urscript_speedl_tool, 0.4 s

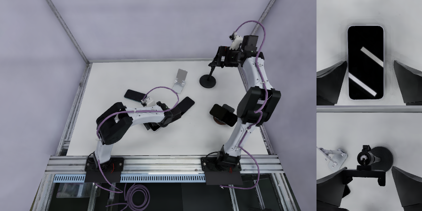R 347 643 658, -30 60 74, 95 26 18, 89. L -54 816 388, -45 67 59, 78 -2 62, 90. Camera 847, -2 87 50, 100 2 0

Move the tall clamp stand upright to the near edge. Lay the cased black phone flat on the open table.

speedl(in_tool([-0.002, -0.001, 0.004, -0.01, 0.00, 0.01]), a=5) # right
rq_move(0) # right
speedl(in_tool([-0.003, 0.000, 0.004, 0.00, 0.00, 0.00]), a=5) # left
rq_move(0) # left
